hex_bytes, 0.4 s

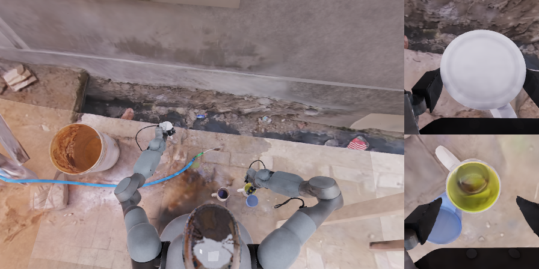R 328 1487 263, -1 100 0, 67 1 75, 92. L -255 1425 677, 4 68 73, 100 -3 -3, 84. Camera 1609, 0 92 40, 100 0 0

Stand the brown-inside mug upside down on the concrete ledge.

8047FE7FE8008008000017FB804802800800800888
